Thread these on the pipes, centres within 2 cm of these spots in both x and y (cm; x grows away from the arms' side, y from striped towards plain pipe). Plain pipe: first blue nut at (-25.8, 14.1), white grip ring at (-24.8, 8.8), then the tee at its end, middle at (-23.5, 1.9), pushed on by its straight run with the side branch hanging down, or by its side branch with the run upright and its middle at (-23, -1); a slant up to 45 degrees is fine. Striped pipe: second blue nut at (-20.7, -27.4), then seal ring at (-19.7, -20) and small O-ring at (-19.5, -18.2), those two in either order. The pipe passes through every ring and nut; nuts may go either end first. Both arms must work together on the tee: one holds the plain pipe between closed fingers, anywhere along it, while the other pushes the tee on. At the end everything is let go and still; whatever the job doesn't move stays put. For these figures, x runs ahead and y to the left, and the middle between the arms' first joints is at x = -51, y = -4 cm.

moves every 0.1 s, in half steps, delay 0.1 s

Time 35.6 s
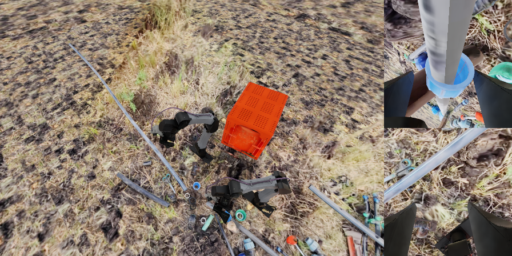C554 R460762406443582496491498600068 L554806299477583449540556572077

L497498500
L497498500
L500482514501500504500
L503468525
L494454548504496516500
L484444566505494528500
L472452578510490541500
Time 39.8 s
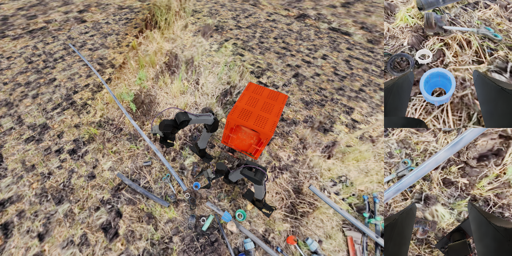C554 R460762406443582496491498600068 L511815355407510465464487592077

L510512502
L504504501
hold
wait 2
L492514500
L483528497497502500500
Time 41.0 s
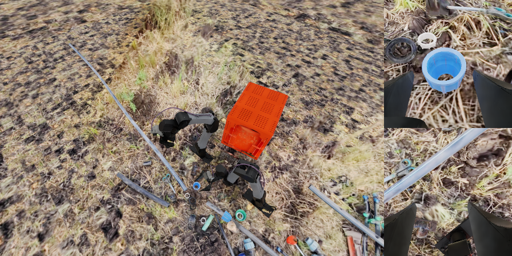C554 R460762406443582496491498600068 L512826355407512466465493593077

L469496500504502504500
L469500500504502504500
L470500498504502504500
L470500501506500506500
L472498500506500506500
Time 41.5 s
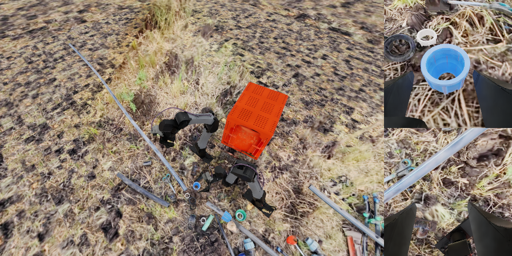C554 R460762406443582496491498600068 L510829354407513466465493593077

L473492501506500506500
L475488500506500506500
L476484501506502506500
L477486500506502506500
L477486500506502506500
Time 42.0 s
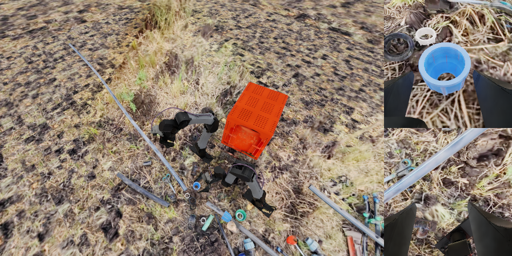C554 R460762406443582496491498600068 L510830354407513466465492593077

L479486501504500504500
L483488503
L489494503
L496500499
hold
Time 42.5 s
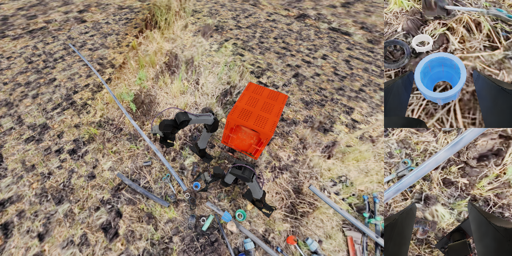C554 R460762406443582496491498600068 L507828354406511466465490593077

hold
hold
hold
hold
L500500500501500501460
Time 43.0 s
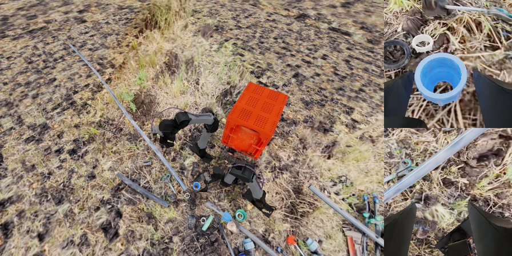C554 R460762406443582496491498600068 L507828354407511466465490593077

L500500500501500501460
L500500500500500500460
L500500500501500501460
L500498500501500501460
L500500500500500500460
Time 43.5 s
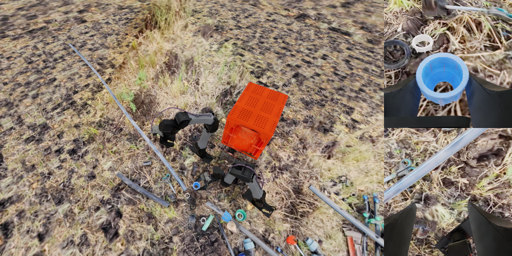C554 R460762406443582496491498600068 L507828354407511466465490593052

L499482499496500499490
L499464496493500496490
L494456489483500489490
L493450482477502488490
L487446479470502487490
L487448479465504484490
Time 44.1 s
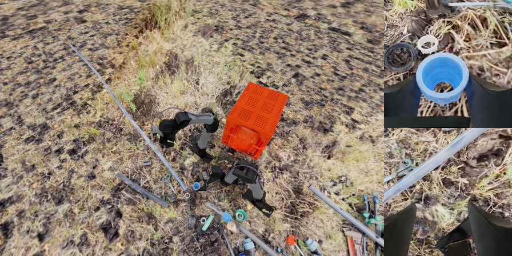C554 R460762406443582496491498600068 L507827351408519465465505594052

L486446477462504481490
L486444477461504480490
L486440474459504481490
L486438474459506481490
L488438473459506481490
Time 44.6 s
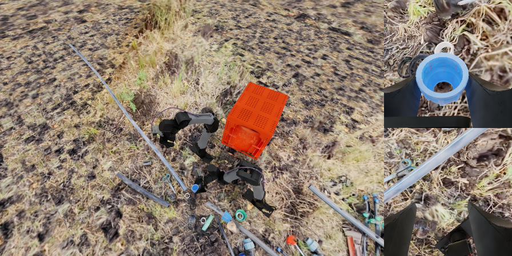C554 R460762406443582496491498600068 L505824346412527461472535589052

L488436473459506481490
L488436473458506480490
L489436472458504480490
L489436472458504480490
L489436469458504480490
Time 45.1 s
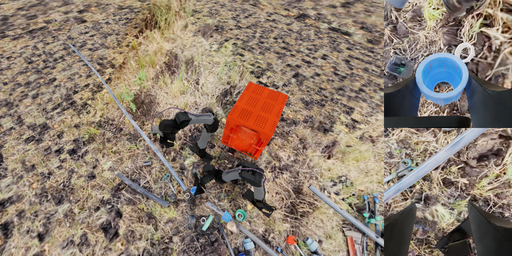C554 R460762406443582496491498600068 L504820341416534457485562577052

L490434467458502480490
L492432466458502480490
L492432466458500480490
L493432465455500480490
L492432463455500480490
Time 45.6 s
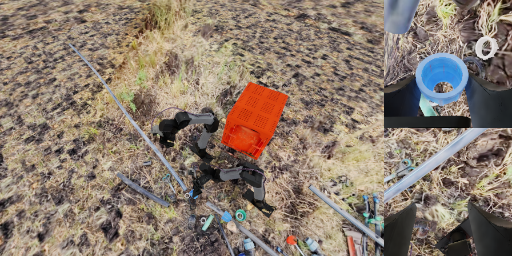C554 R460762406443582496491498600068 L502815336421538451502581559052

L495438463455500477490
L496442462454500476490
L496446462454500476490
L498452463455498474490
L499458467458498474490
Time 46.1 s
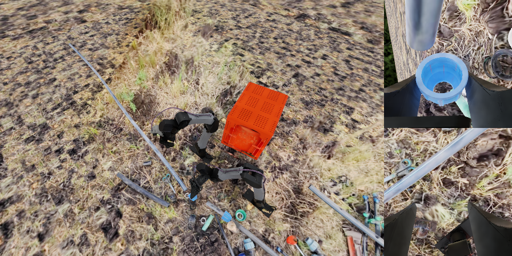C554 R460762406443582496491498600068 L500808330426537444518591536052

L496466479463498477490
L493472487468498481490
L492478497477498488490
L493482501485496493490
L493484507489496497490
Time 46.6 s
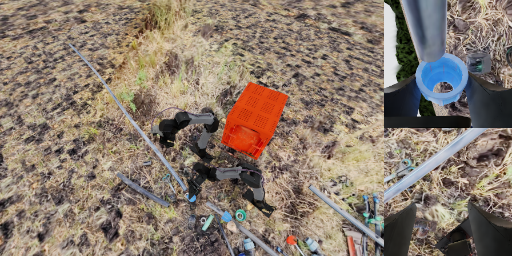C554 R460762406443582496491498600068 L498805328429536439529593522052

L496484507492496500490
L497486511493496499490
L497486514494498500490
L494488514
L497488514
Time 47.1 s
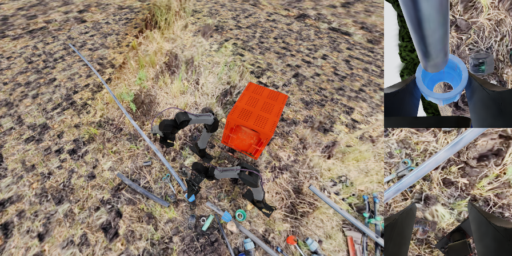C554 R460762406443582496491498600068 L497804328431536438530593521052

L500488514
L503488511
L503488511
L503488511
L503488511
L503490509
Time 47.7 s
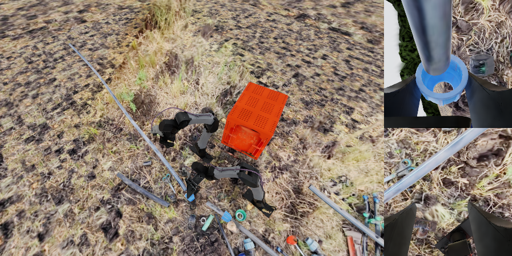C554 R460762406443582496491498600068 L496804329430535438529593520052

L504494504
hold
hold
hold
hold
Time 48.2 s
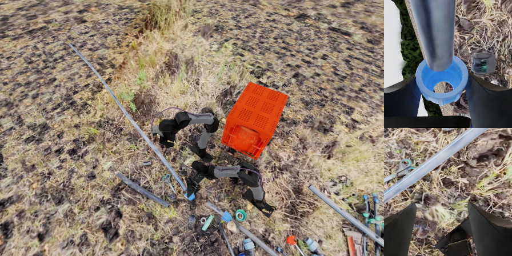C554 R460762406443582496491498600068 L497803330431534437529594519052

L494498508503502503490
L489498514506502506490
L483498517504502504490
L481502515
L484506513
L487508513
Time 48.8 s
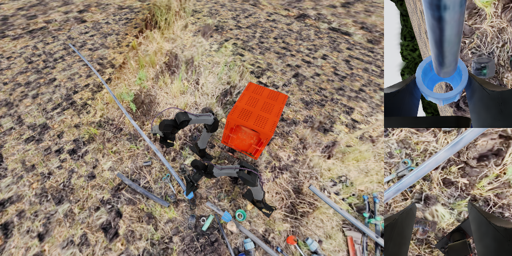C554 R460762406443582496491498600068 L494802332430534438527594520052

L489506514
L489504514
L487502518
L486502520
L483502525
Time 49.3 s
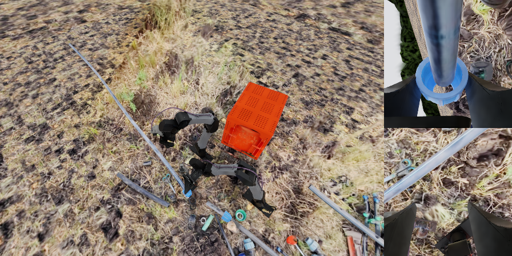C554 R460762406443582496491498600068 L491802336429534438528594520052

L479502530
L477502531
L476504532
L477502531
L477502531
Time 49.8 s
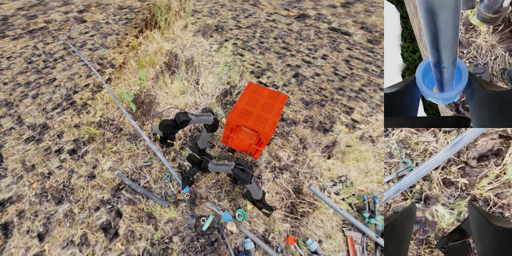C554 R460762406443582496491498600068 L486802343429534438528594520052

L473502538
L467502544
L464502549
L466502551
L477502534504498504490
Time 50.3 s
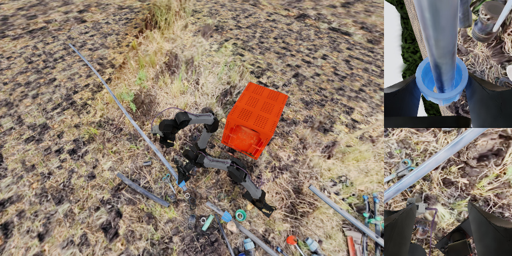C554 R460762406443582496491498600068 L480802352430535438529594519052

L479502530503498506490
L480502525
L479504530
L487504521
L489504517
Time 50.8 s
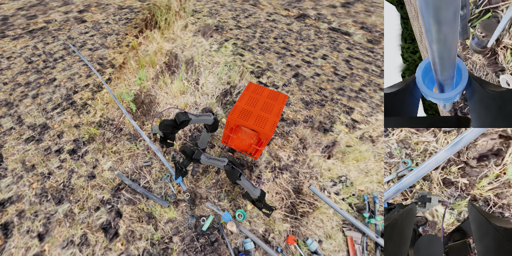C554 R460762406443582496491498600068 L475802358429534438528594520052

L489502514
L487504515
L489506517
L490506515
L491506514
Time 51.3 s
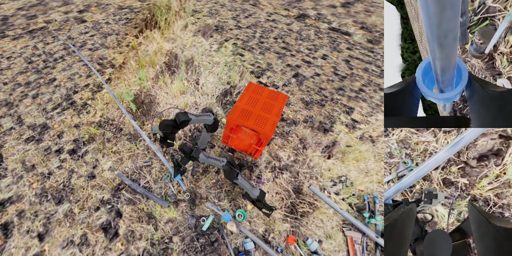C554 R460762406443582496491498600068 L473802361429534438528594520052

L491506511
L494506508
L497506503
L500506500
L500506500
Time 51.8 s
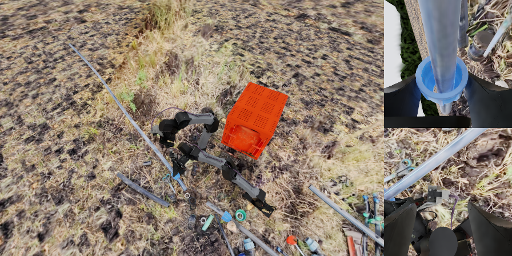C554 R460762406443582496491498600068 L472802363429534438527594520052

L500506500
L499506499
L500506500
L500506500
hold
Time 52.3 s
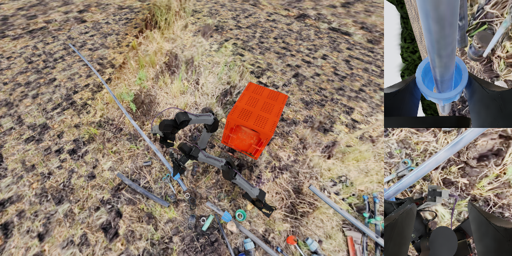C554 R460762406443582496491498600068 L472803363429534438527594521052

hold
hold
hold
L500500500500500500527
L500500500500500500527
L500500500500500500523
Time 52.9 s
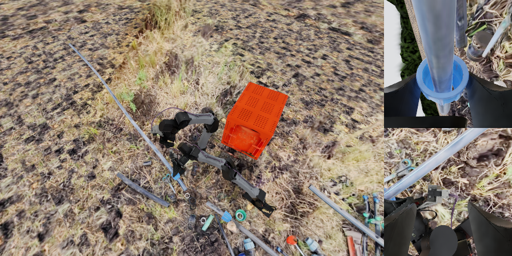C554 R460762406443582496491498600068 L472803363429534438527594520076

hold
hold
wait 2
L515494513503500500500
L531488526506500500500
L545480534517500506500
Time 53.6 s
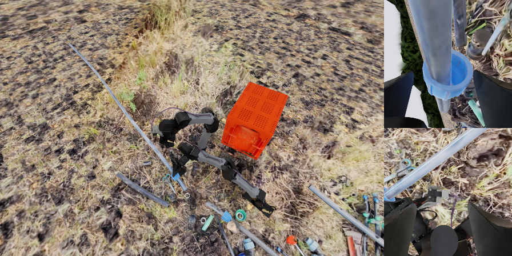C554 R460762406443582496491498600068 L474804364430535437530593519077

L552470536530500516500
L554468517542498520500
L551462503552498522500
L548466492559498526500
L550478488561500525500
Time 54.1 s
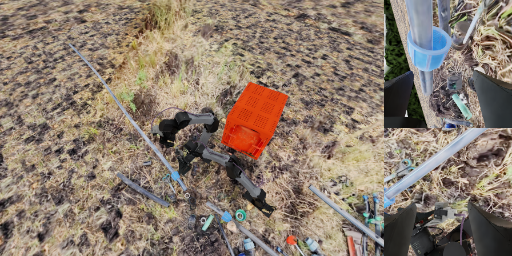C554 R460762406443582496491498600068 L484804369427541445521590538077

L551494483559504520500
L553508479559506518500
L548518475558506516500
L543524466556506515500
L536528456555506516496
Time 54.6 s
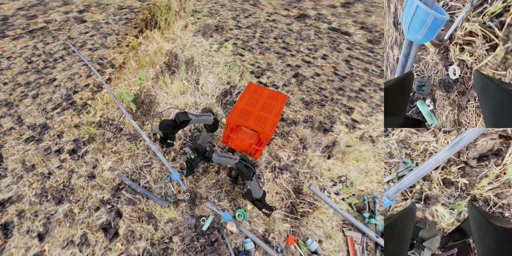C554 R460762406443582496491498600068 L493807367419545462510573568077

L533532451555506516500
L533534445552508516500
L532534441551510517500
L526534432549512519500
L522532425548514517500
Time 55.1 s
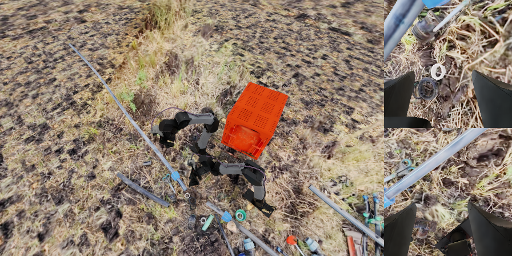C554 R460762406443582496491498600068 L497815355411541478500547588074

L517522449534514509500
L516518451532516510500
L512508455531518517500
L515508446530516516500
L519514456523516512500
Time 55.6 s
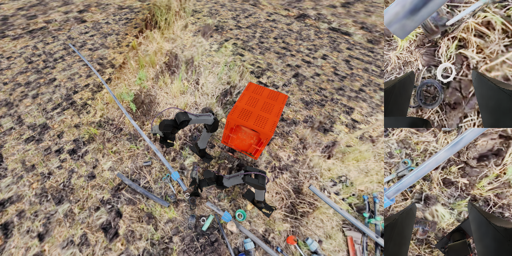C554 R460762406443582496491498600068 L498820341407534488498528596074

L520514472518518510500
L521520479515516507500
L523528480511514503500
L524532485510512499500
L524534485507510496500
